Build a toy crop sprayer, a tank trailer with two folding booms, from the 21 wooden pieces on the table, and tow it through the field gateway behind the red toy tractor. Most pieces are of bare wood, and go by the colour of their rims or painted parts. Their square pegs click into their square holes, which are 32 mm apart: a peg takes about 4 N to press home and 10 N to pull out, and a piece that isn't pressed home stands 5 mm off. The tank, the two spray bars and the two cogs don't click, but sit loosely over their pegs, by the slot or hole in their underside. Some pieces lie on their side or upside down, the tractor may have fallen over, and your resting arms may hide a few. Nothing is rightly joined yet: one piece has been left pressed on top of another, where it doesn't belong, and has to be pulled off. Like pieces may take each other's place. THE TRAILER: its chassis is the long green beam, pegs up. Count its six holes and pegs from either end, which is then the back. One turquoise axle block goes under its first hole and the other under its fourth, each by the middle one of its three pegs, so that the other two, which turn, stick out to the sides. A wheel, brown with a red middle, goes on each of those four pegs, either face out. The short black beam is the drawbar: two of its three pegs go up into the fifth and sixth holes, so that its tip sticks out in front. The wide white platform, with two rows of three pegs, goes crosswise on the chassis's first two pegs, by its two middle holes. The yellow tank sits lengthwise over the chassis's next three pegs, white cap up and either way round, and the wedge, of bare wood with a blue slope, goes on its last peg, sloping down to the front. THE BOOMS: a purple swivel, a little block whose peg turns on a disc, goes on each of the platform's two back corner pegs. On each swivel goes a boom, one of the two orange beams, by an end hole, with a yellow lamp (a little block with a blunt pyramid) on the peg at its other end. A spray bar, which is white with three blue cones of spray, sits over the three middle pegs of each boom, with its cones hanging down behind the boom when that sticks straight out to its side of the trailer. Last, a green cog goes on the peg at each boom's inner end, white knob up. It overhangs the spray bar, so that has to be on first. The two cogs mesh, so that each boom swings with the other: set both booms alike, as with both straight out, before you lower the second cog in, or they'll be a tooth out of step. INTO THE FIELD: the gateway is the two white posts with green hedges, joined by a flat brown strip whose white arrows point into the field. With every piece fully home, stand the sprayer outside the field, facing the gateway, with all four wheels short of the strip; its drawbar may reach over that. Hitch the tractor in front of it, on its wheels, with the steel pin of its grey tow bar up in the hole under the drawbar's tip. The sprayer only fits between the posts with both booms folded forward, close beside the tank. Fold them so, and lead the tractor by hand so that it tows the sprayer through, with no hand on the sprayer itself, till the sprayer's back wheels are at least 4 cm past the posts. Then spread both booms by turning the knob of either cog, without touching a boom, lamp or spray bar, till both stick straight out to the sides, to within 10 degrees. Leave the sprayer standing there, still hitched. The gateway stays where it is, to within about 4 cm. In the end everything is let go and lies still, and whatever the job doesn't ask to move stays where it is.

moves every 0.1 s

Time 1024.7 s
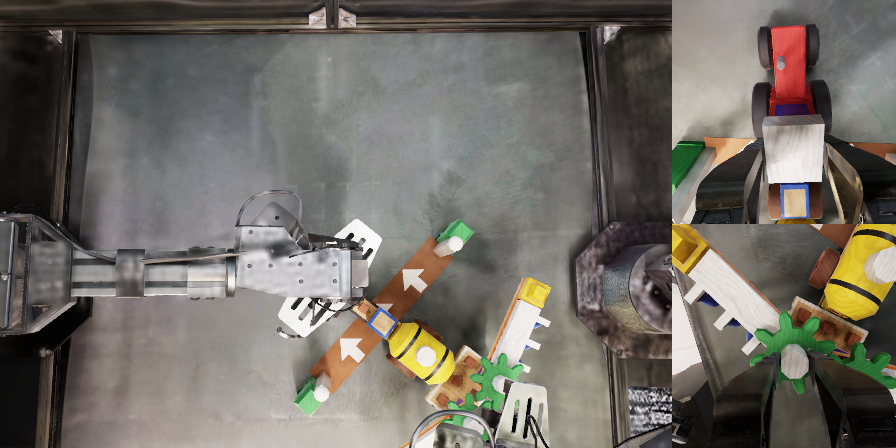C583 R542686205473596507523500597019 L493695250495600500559503580040

R501505499501519499490 L500502503
R500504497501519499490 L500502502
R500504498501519499490 L500502502
R500504498500518499490 L500502503
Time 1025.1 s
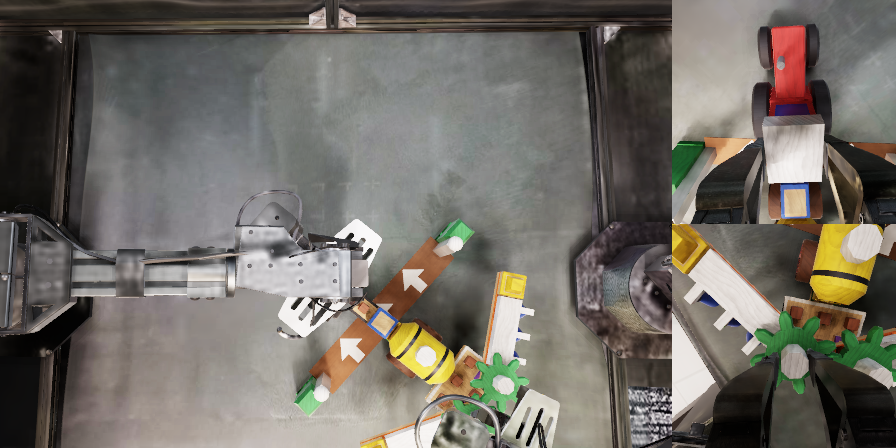C583 R542686204476596513547500588019 L493695250495600500559503580040

R500503498500518499490 L499503502
R499503498500518499490 L500502503
R500503498501518499490 L500502503
R500503498501519499490 L500502502
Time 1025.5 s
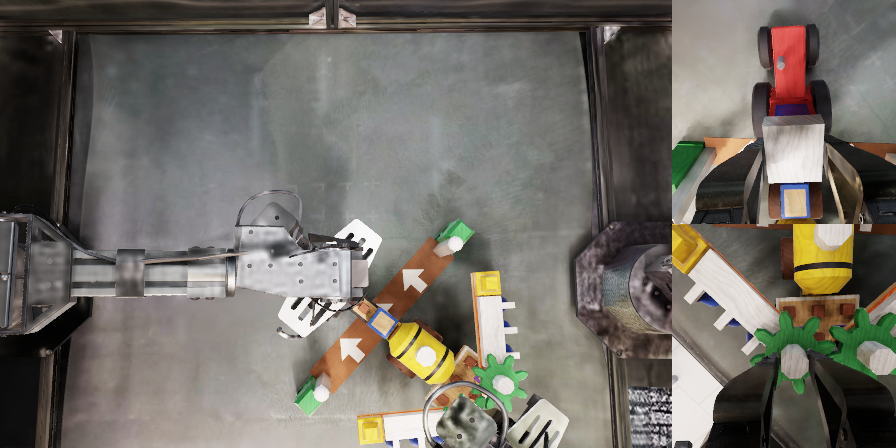C583 R542686204480596519567500574019 L493695250495600500559503580040

R500503498500519500490 L500502503
R500503498500519499490 L499501502
R500503498500519499490 L500502503
R499503499500519499490 L500502502
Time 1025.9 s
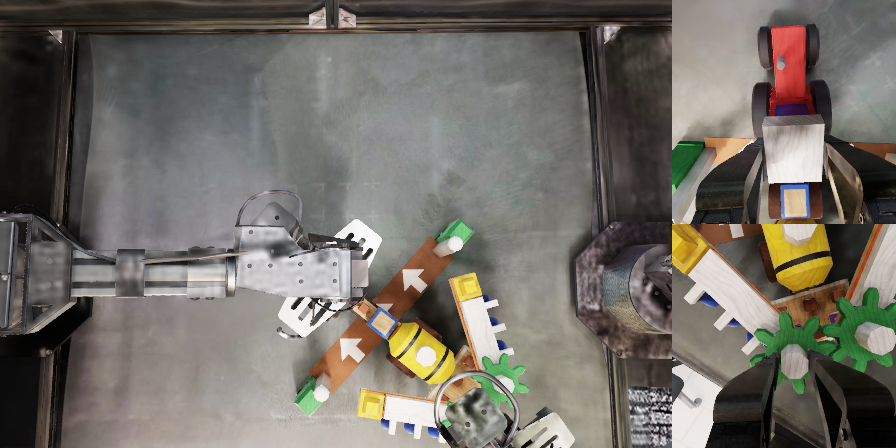C583 R542686203484596523581500558019 L493695250495600500559503580040

R499503499499520499490 L500502502
R500503499499519499490 L500502503
R500502499499518499490 L499502502
R499503499500511499490 L500502503
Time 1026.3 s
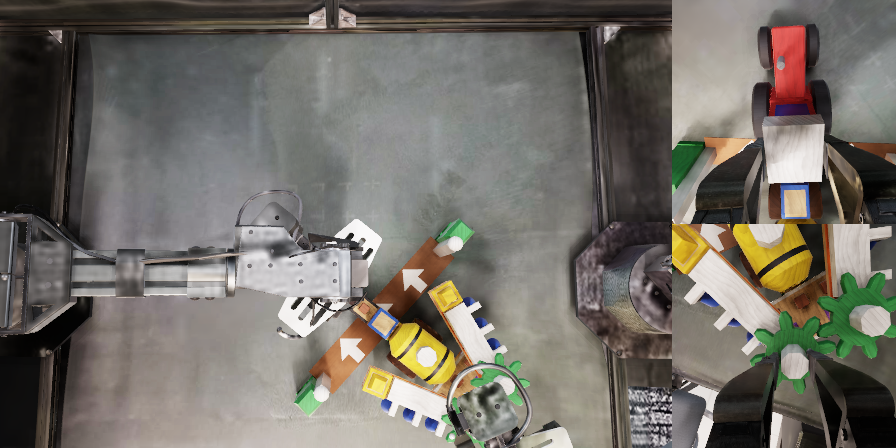C583 R542686203490596526593500536019 L493695250495600500559503580040

R499503500500505499490 L500502502
R498503499 L500502502
R499503500 L500502502
R499503500 L500503502
R499503500 L500502502
R499502500 L500502502
R499503500 L499503502
R499502499 L500503502
R499503499 L500502502
R499503499 L500502502
R499503500 L499502502
R499503499 L500502502
R499503500 L500502502
R499503499 L500502503
R499503499 L500502503
R499503500
R498502499 L500502503
R499502500 L500501503
R499503499 L500502502
R499503500 L500503503
R499504500 L500503502
R499503500 L500502502
R499503500 L500502502
R499503500 L497502505501504501490
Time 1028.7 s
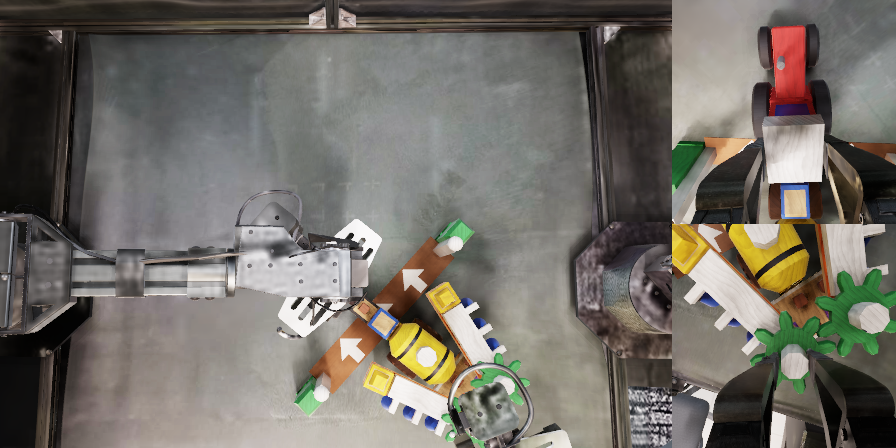C583 R542686203491596526594500534019 L493695250495600500560503580040

R499504500 L494501507502508501490
R499503499 L490501512502513501490
R500503499 L486500517502517501490
R501502499 L482501526502516501490
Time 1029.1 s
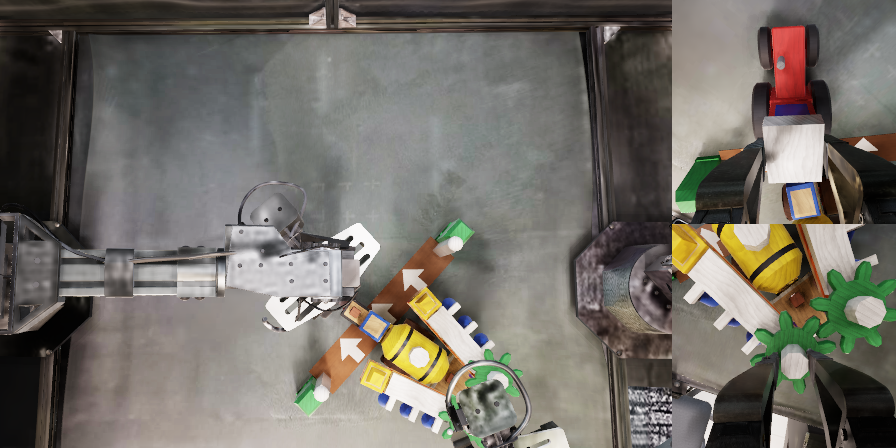C583 R541686203490596526594501534019 L491695251496600500572503570040

R503500498500499499490 L480501534502513501490
R504500496499499499521 L477503540502507502490
R506500494499499498521 L475505543502502503490
R507486490499498499516 L475506544503496503490
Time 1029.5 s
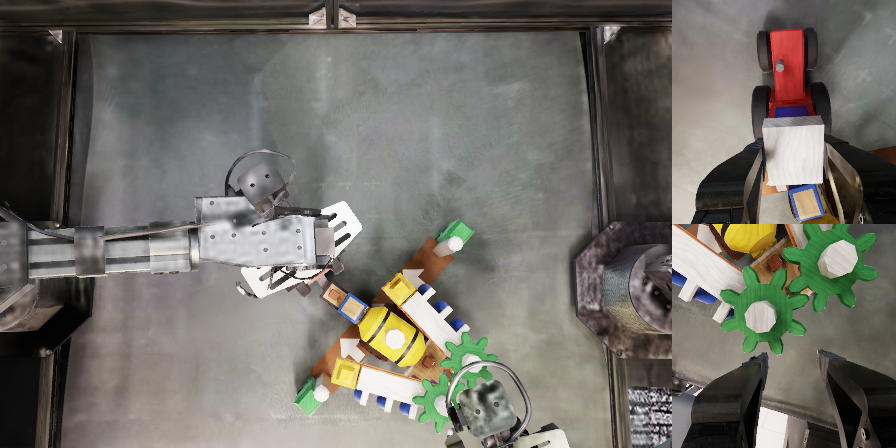C583 R542686202491596525594500534038 L483695262495600501580503560040

R504471490 L480504535502494501490
R500468492 L488503517501496500490
R486473505498499500500 L490502514501496500490
R473478517497499498500 L489502515500494500490
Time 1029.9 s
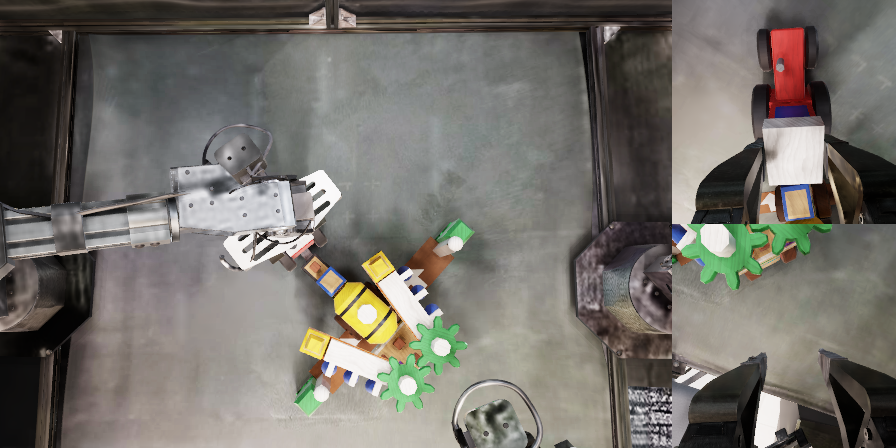C583 R544680199493597525593498537039 L479695269495600502576503565040

R467483524497500498500 L486503517501493500490
R465488530497501498500 L487502516501493500490
R466491531497500498500 L487502516501493500490
R467491531496500498500 L486502515500493500490
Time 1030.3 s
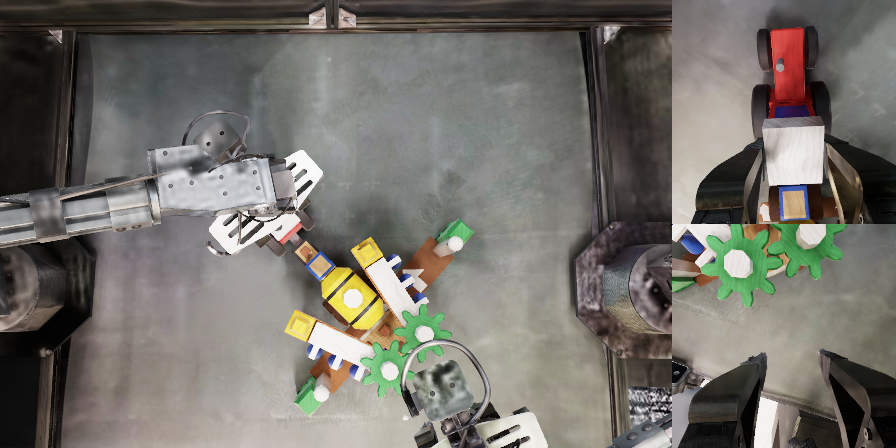C583 R532676208498598520592494539039 L473695275495600502571502570040

R468491534496500498500 L486503515500494500490
R469492535496500499500 L485502515500495500490
R470492535496499499500 L485502515500496501490
R472492537496499500500 L485503515
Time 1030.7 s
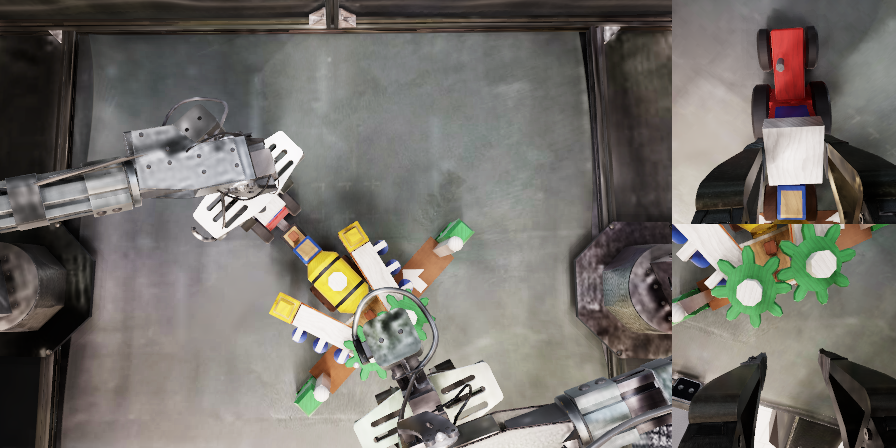C583 R523676219502599514591492541039 L467695280495600501567503574040

R473493539496499500500 L485503514
R475492538496499501500 L485503513501499500490
R476492540497500501500 L484503513
R478491541497499502500 L485503514
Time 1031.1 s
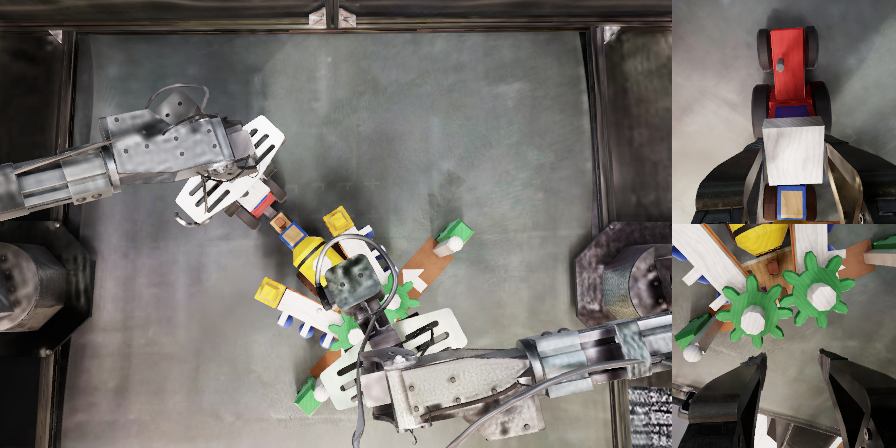C583 R515675230504600509590493544039 L462695284496600501566502575040

R478491541497499502500 L485503513
R480491543497499503500 L485503514
R483492543497499503500 L486502513
R485491539497500503500 L488503512
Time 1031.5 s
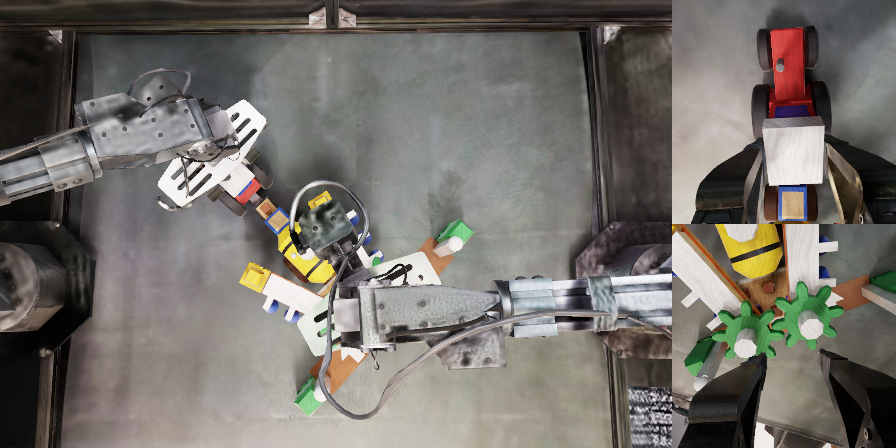C583 R510675241503600505588495546039 L457695289496600502566502576040

R489492531498500503500 L491503508
R491492525 L491504507
R491490523500499503500 L492503507
R493491522 L492503507
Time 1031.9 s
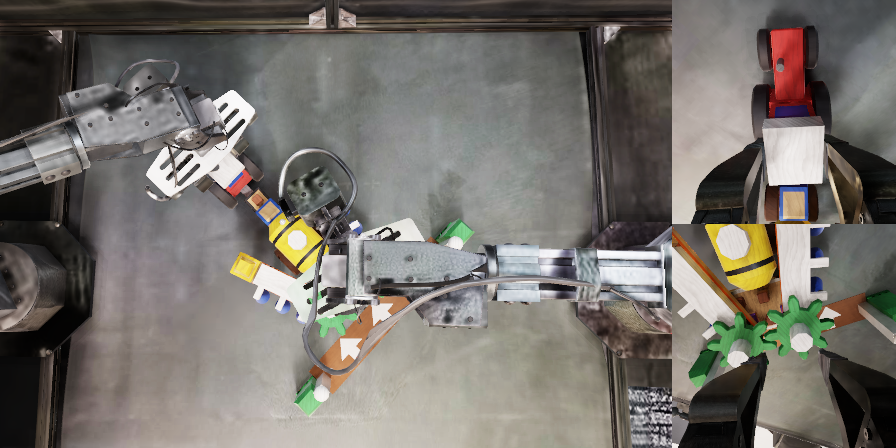C583 R507675249503600502588497548039 L453695292496600502565501576040

R494491522500500503500 L493502507
R495491520500501503500 L495503505499500501490
R496492516 L497502503
R496491512500500503500 L496503503
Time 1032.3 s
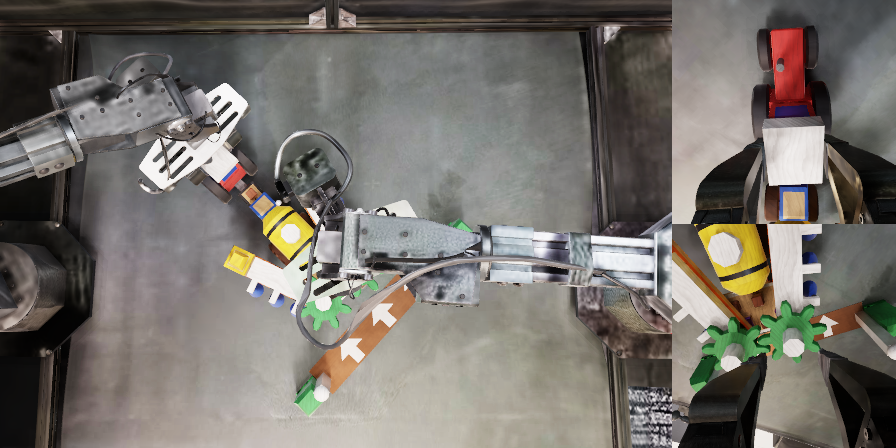C583 R506675253502600500588498548039 L451695294496600501565502576040

R497492509 L495503504
R498491508 L495503504
R497491508501501503500 L496503503
R497491508502501503500 L498503502
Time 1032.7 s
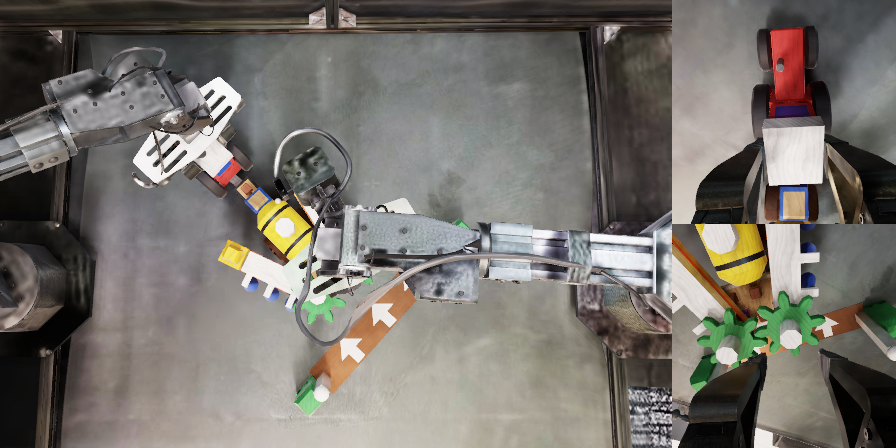C583 R506675253502600500588498548039 L449695296496600501565502576040

R497492508502501503500 L500503500
R497491509501501503500 L502503499
R497491507501500503500 L502503498
R497491507501501503500 L501503498
R498491507501501503500 L501503498
R498491508502501503500 L501504498
R498491507 L502503498
R498491508 L501503498
R498491506 L501503498
R498491507 L502502498
R499491507 L501503498
R498491507 L501503498
R498490507 L501503497
R498492508 L501504498
R498491507 L501503498
R498492507 L502503498
R498491507 L501503498
R499492507 L501503498
R498491507 L502502498
R498491506 L502503498
R498491506 L501503498
R498491507 L502503498
R498492507 L501503498
R498500508502500502500 L502503498
